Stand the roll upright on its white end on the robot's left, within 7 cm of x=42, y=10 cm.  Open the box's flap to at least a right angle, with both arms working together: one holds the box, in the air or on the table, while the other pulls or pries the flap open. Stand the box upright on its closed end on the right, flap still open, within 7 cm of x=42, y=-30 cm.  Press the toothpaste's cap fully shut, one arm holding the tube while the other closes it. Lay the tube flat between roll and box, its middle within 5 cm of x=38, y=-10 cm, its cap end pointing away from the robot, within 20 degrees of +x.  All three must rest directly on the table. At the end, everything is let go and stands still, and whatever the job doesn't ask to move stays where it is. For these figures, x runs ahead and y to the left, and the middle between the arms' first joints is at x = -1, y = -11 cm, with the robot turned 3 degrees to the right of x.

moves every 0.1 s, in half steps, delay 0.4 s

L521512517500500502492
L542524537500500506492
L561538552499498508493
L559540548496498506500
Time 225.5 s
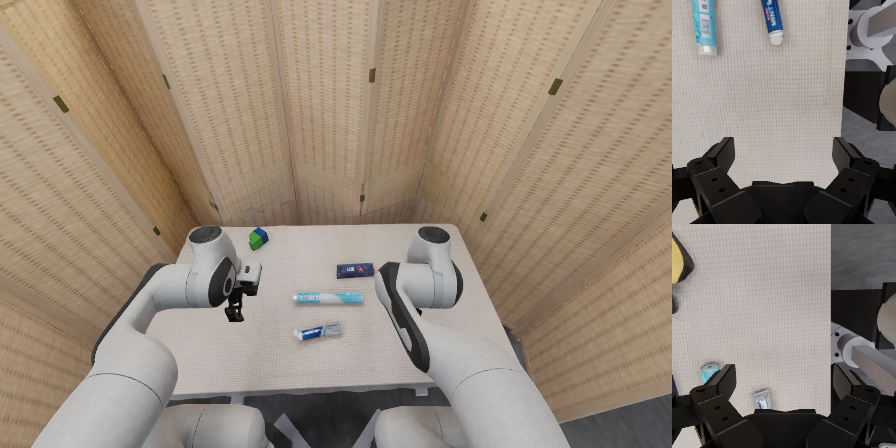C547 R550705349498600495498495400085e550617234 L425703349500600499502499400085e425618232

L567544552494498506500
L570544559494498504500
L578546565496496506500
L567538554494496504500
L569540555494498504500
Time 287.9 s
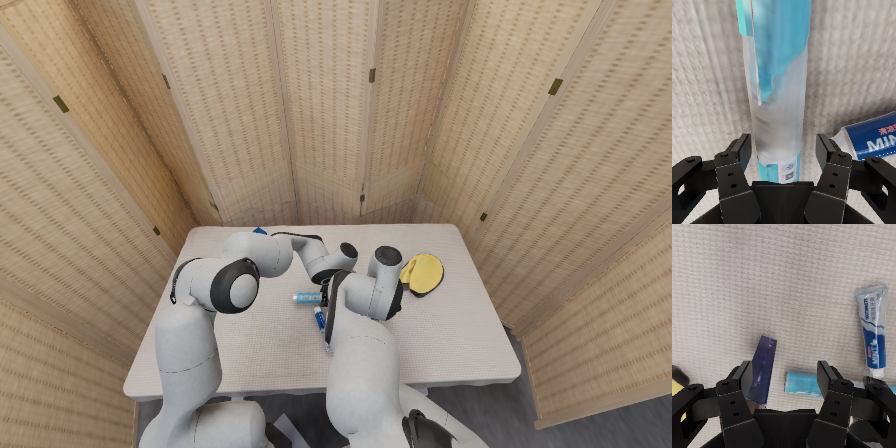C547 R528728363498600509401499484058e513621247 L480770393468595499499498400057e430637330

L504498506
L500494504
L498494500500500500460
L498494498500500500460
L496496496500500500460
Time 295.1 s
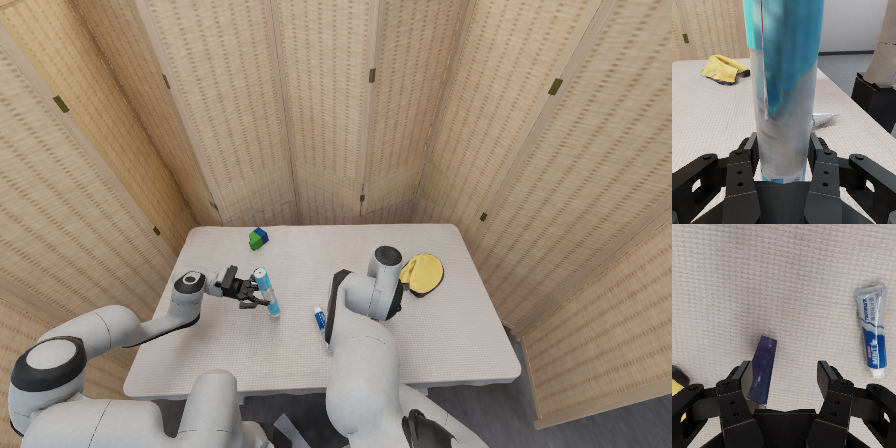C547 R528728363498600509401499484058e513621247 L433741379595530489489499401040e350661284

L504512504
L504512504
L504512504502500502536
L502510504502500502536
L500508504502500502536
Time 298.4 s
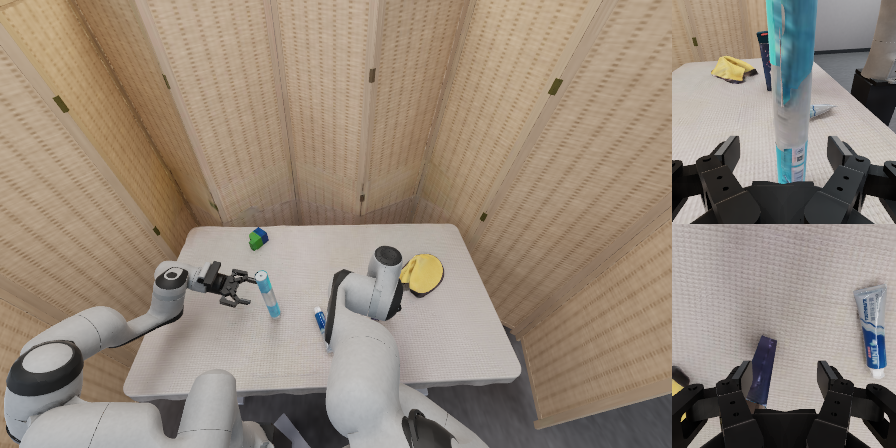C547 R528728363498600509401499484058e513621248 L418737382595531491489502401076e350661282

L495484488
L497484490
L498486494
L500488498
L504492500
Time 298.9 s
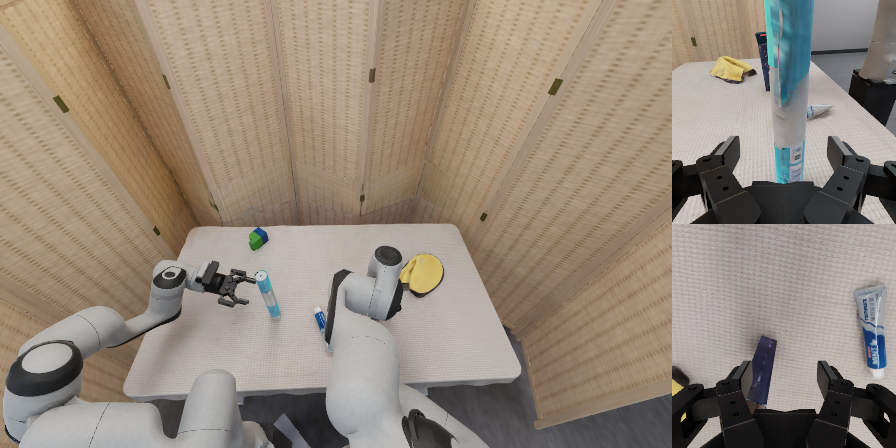C547 R528728363498600509401499484058e513621248 L417736381595531490489501401076e350660282

L504496500
L506500500
L506502498
L504502498
L504502500
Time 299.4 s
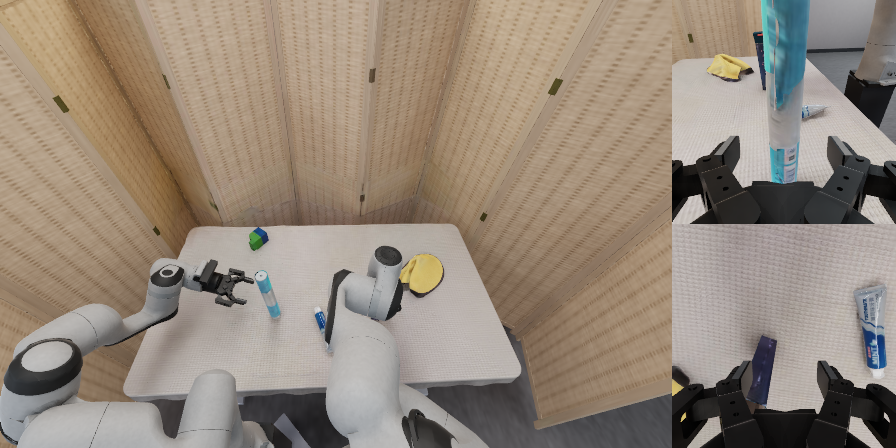C547 R528728363498600509401499484058e513621248 L416735380594532489488499401076e352657282

hold
hold
hold
R474516502500496500500
R450530505500492500500
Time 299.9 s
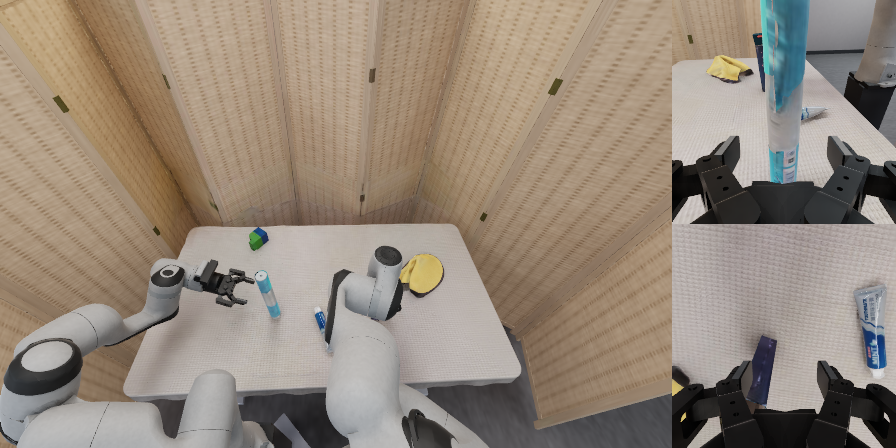C547 R528728363498600509401499484058e513621248 L416734380594531488488499401076e352657282

R450530505500492500500
R435540512504494502500
R425546517506494506500
R437538516505496508500
R429544515503494508500e511484545
R423546517503494510500e511484553
R439538516503496508500
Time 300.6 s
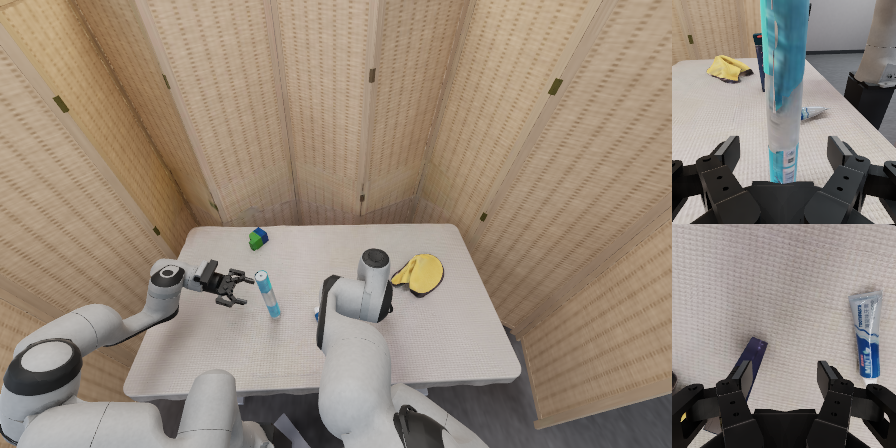C547 R521732362501600509402502479058e512621248 L416734380594531489488499401076e352657282

R431540515503496508500
R423542515503496510500
R435534514503498510500
R427540513503496510500
R421542515503494510500
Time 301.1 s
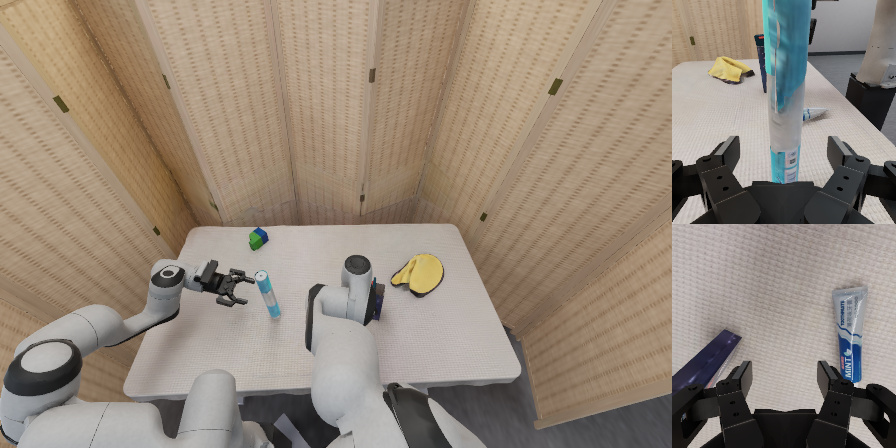C547 R511738363500600509404503473058e512620253 L417735381595531489489499401076e351658282

R437534512503496510500
R435534512503496510500
R439530510503496510500
R439530510503496508500
R453520509503498508500
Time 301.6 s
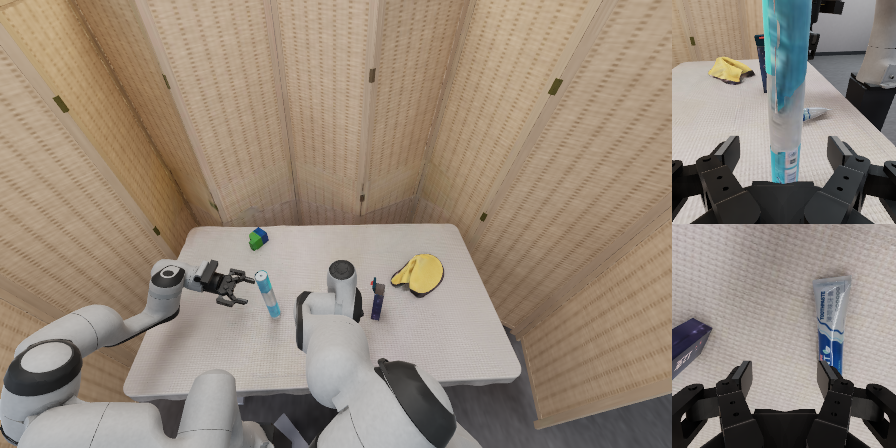C547 R499745364499599511405503468058e511619261 L417735381595531489489499401076e351658282

R459516507503500508500
R465512508503500508500
R466512506504500506500
R468512504503500508500
R470510504505502508500
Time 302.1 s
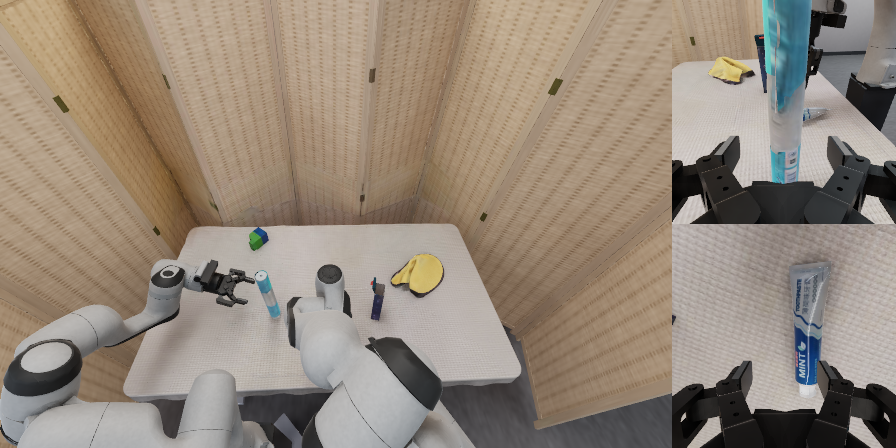C547 R490751365498599511407502464058e510619268 L417735381595531489489499401076e351658282

R474508504506502506500
R476508504506502506500
R478508505504502506500
R484506505506502504500
R491504507506502504500
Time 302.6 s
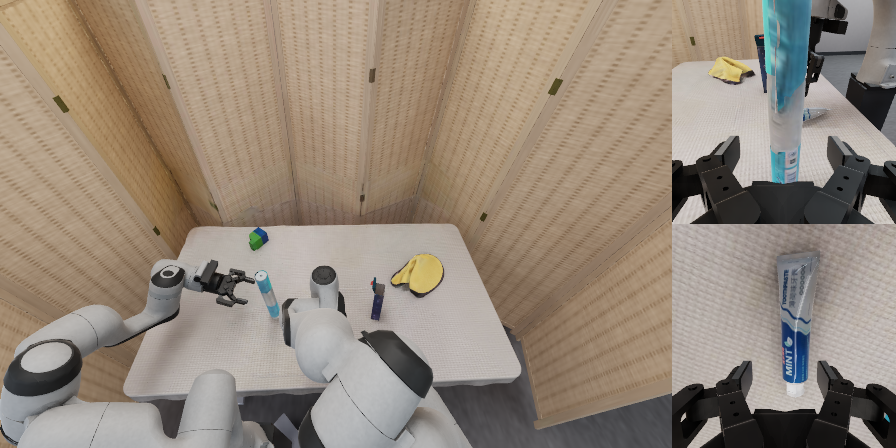C547 R485754366497599511408501461058e508621271 L417735381595531489489499401076e351658282

R495502508506502504500
R498500506506502502500
R498500506506502502500
R498500506506502502500
hold
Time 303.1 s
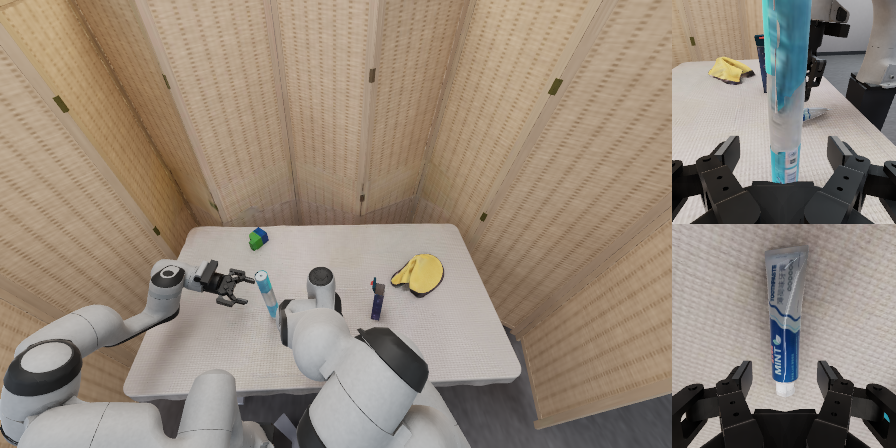C547 R482755366495599511408500461058e508621272 L417735381595531489489500401076e351658282

hold
R504502498
R506502498
R508504499
R506502496
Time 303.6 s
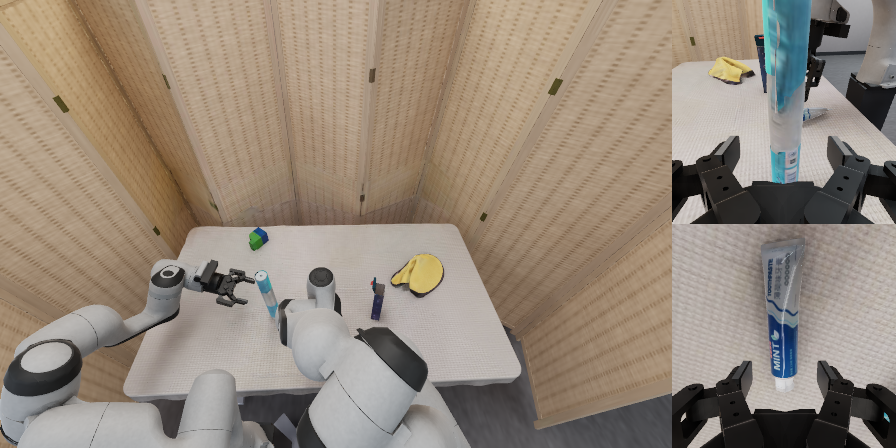C547 R481755367494599512407499463058e507621272 L417735381595531489489500401076e351658282

R504502498
hold
hold
hold
R504508502495500510492
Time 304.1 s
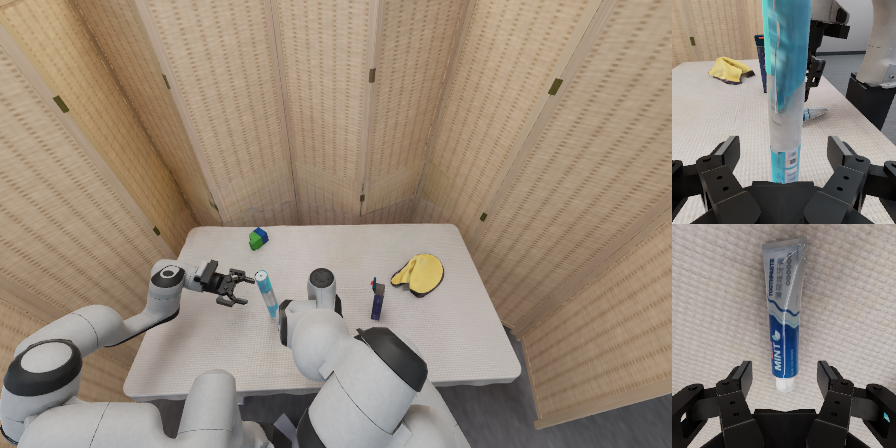C547 R481755367494599513407499462058e507621272 L417735381595531489489500401076e351658282

R506518506493500522492
R509526509488500531493
R511526511484500537500
R505516514483500543500
R491506515483500547500
R475508514485500543500
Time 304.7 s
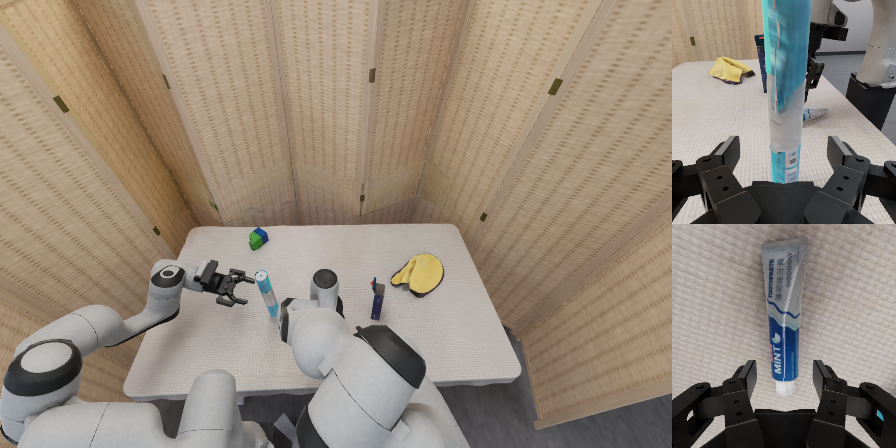C547 R482757367490599512408496462050e507621274 L417735381595531489489500401076e351658282

R465512514488500535500
R457524511490498525500
R453536509493498516500
R459540509495498508500
R465542512e460536525
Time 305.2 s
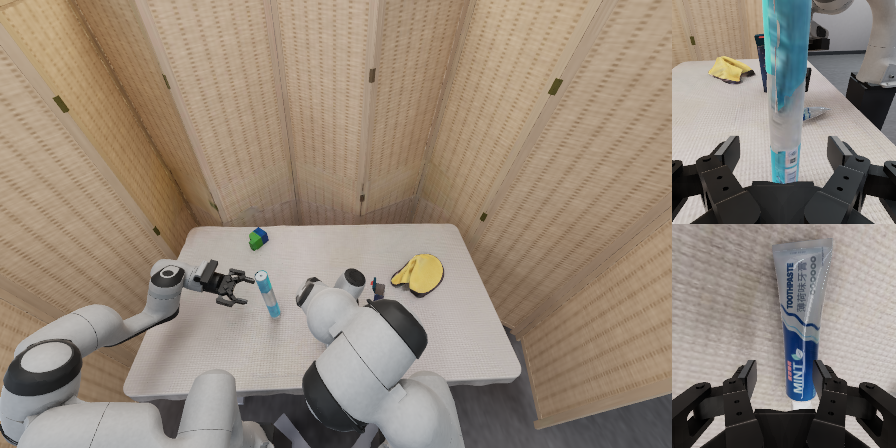C547 R488765368473596505410476464050e509622286 L417735381595531489489500401076e351658282

R473530512498498502494e473526520
R479514517498498504494
R483500519500498504494
R481496519
R481494517
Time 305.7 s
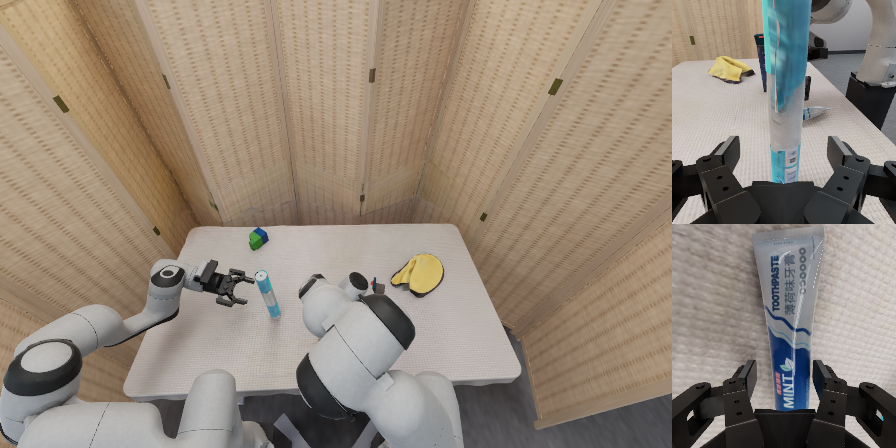C547 R483771367464593502412467465050e506626290 L416735381594531489489500401076e351658282

R481494517
R481494517
R483496515
R489498509
hold
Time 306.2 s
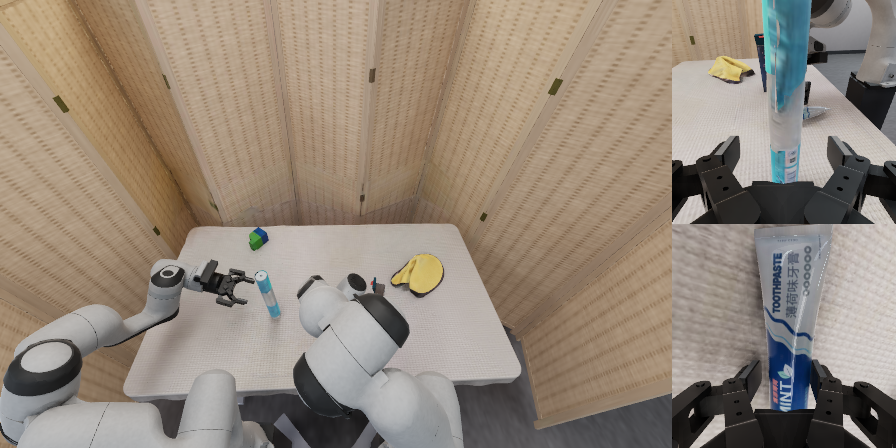C547 R483773367465594501412468465044e504627291 L416735381594531489489500401076e351658282

R502502498
R504502494
R502500494498500500460
R502500496500500500460
R502500496500500500460
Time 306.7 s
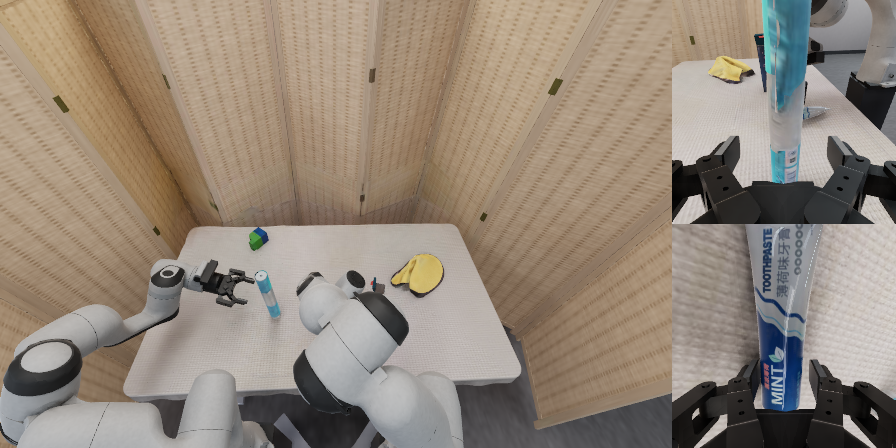C547 R480772370463593501413465464044e504628293 L416735381594531489489500401076e351658282

R502500496500500500470
R504500496500500498472
R504500496500500498472
R504500496500500498472
R504500496
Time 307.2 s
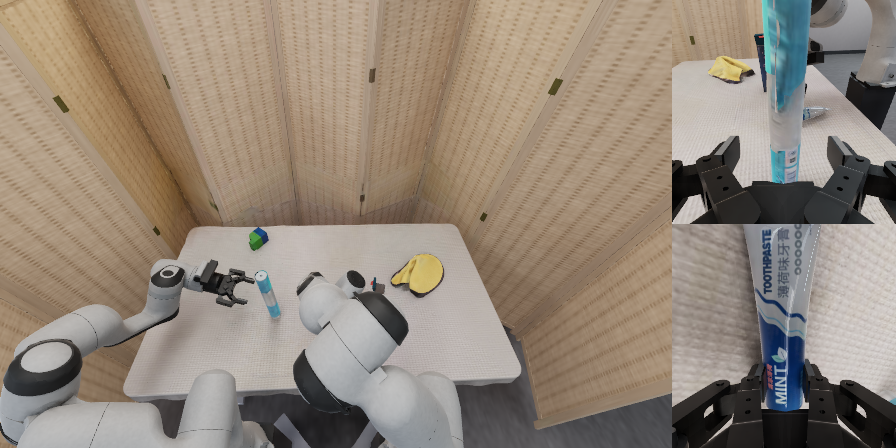C547 R480772370462593501413465465028e504628293 L416735381594531489489500401076e351658282

R504500496
R504500496
R504500496
R504486496500504496490
R504472496501506492490
R504468498503514482490
R500464502506522476490
R490462503508528472490
R486464503508532470490
R488468505510534471490
R493474508510536469490
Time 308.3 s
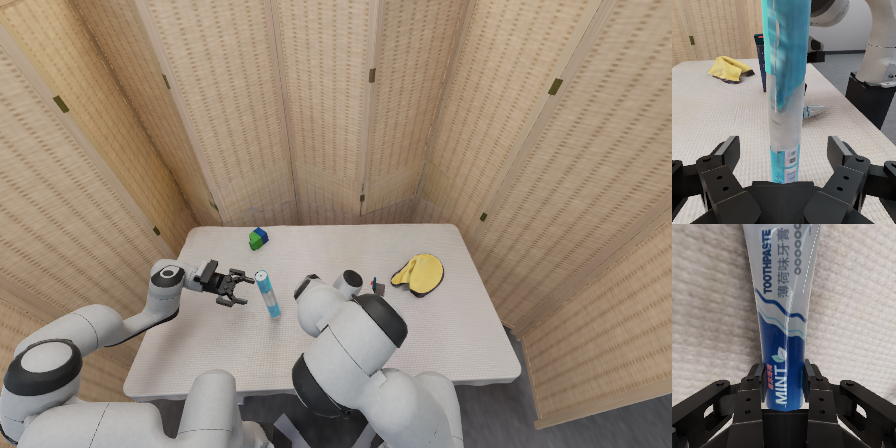C547 R482772370470595502410472466028e503628290 L417735380594531489489500401076e351658282

R501484512510532469490
R505494518512528471490
R505504518510522477490
R503512518507516484490
R501514520503510490490e470528500
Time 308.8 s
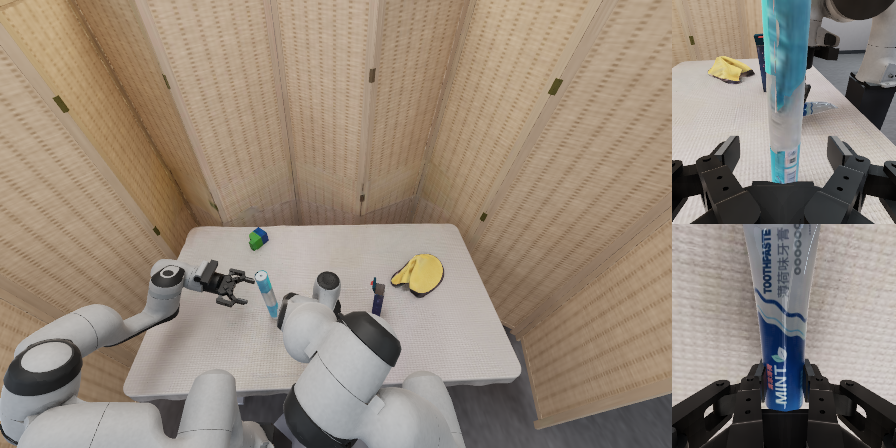C547 R480767369490599509402492482028e500628281 L417735380594531489489500401076e351658282

R497512522502508496490e481520511
R491508519500506500490
R485508517500506502490
R483510517500506502490
R483512517502506502490
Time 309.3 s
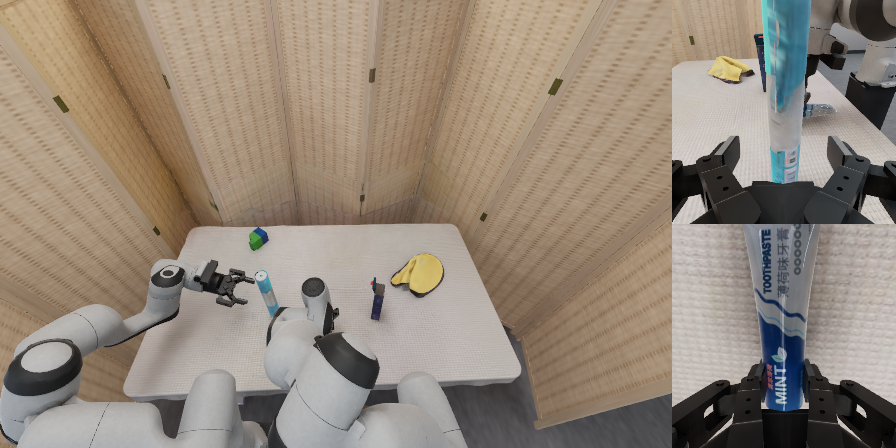C547 R482769369504599514401505491028e493633274 L417735380594531489489500401076e351658282

R485514517502506502490
R485510519502506502490
R485506519504506504490
R483502521504506504490
R483502519504506504490
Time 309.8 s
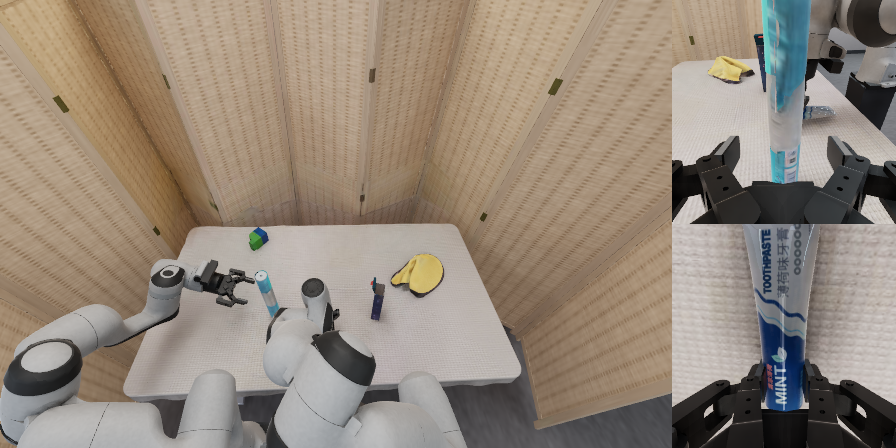C547 R483771369505599513401506491028e492634275 L417735380594531489489500401076e351658282

R483500517502506504490
R483500517502506504490
R485500517502506504490
R489500511
R494500506
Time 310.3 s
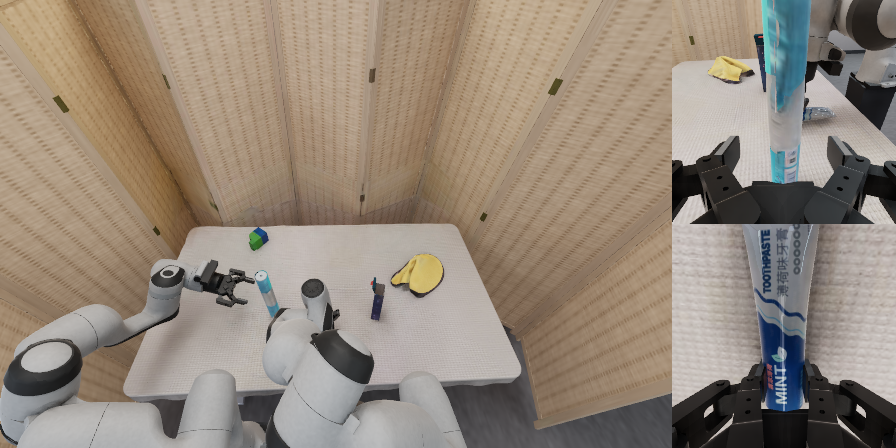C547 R483772369505599513401506491028e491635276 L417735380594531489489500401076e351658282

R498500502
hold
hold
hold
hold
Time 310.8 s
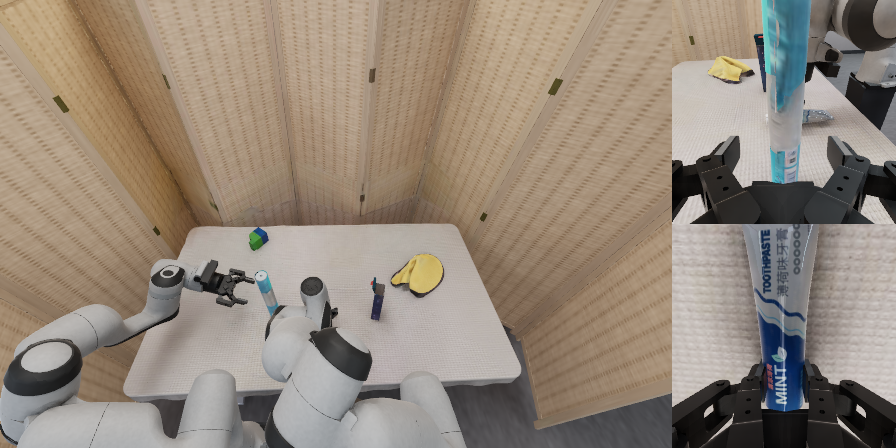C547 R481772371504599514400505493028e490635277 L417735380594531489489500401076e351658282

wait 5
R500500496500500500530
R500500496500500500530
R500500496500500500530
R500500496500500500523
R500500496500500500510
hold
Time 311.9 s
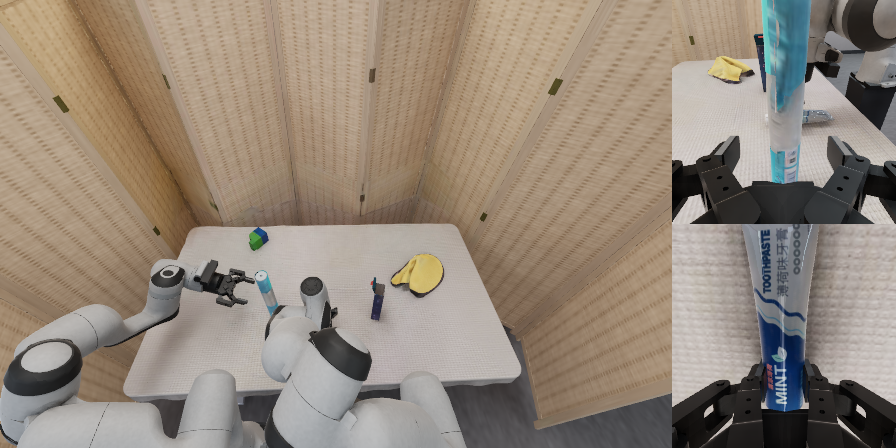C547 R481772371504599514400505494032e490636277 L417735380594531489489500401076e351658282

hold
hold
R504500498
R504500498
hold
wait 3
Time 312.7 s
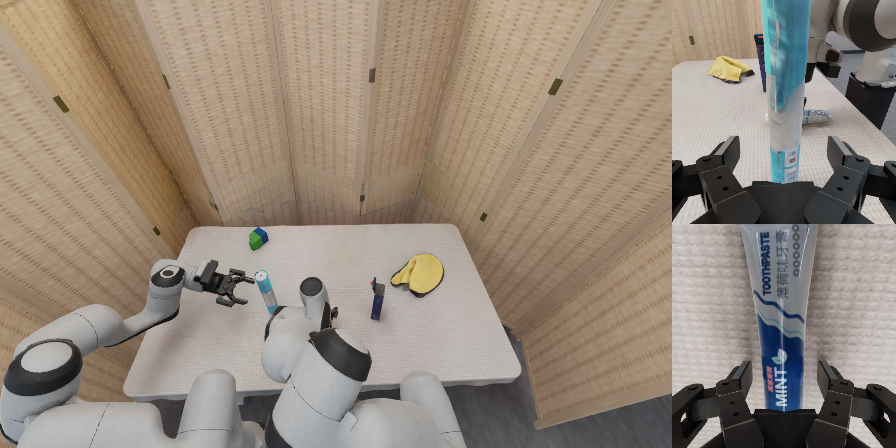C547 R480772371504599514400505493058e490636277 L417735380594531489489500401076e351658282

R502464498
R504432496
R507402492
R505386482
R506382474494498504500
R508386468492498503500
R508424470492498503500
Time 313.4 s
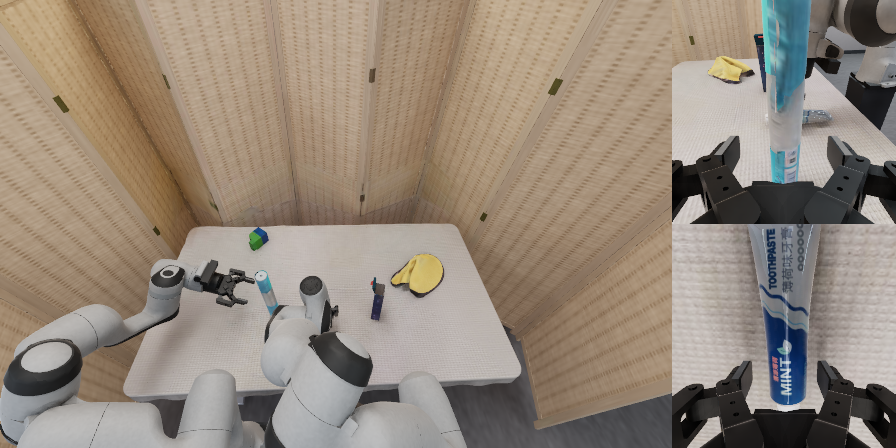C547 R481770372505599516400506494058e490635275 L417735380594531489489500401076e351658282

R508462476492498503500e556460498
R507492482492498501500e535474512
R511504489494498500500
R509504493
R506502496
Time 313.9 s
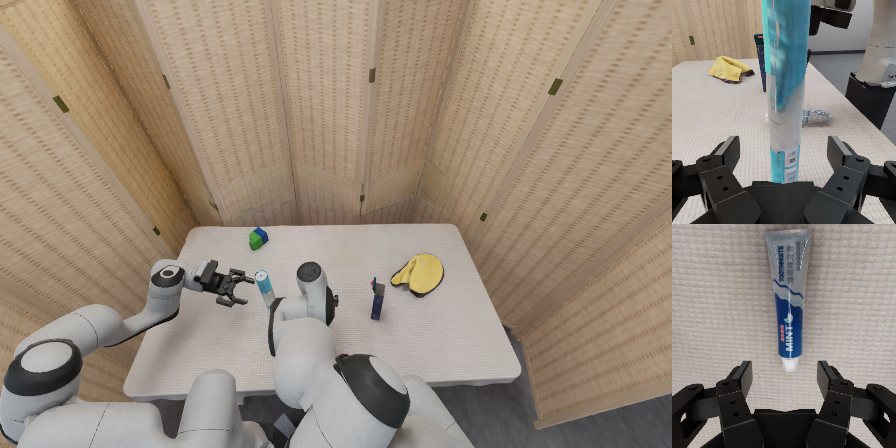C547 R481747371504598517400505494058e501626263 L417735380594531489489500401076e351658282

hold
hold
hold
hold
hold
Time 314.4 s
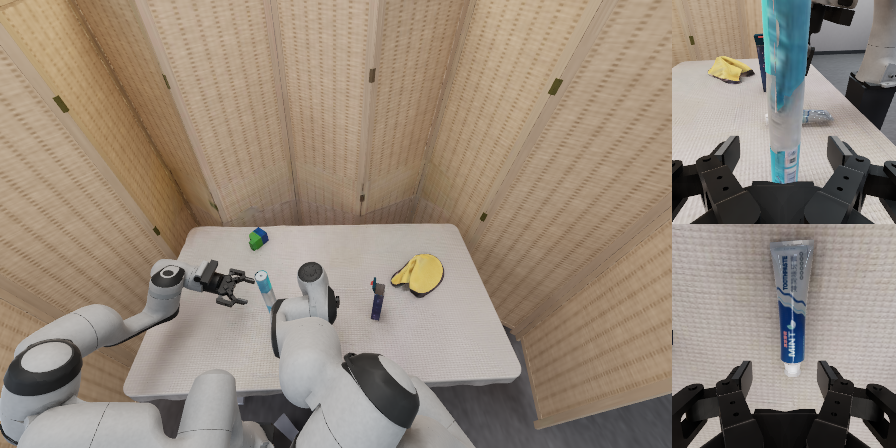C547 R482747369504599516400505493058e503624263 L417735380594531489489500401076e351658282

hold
hold
hold
hold
hold
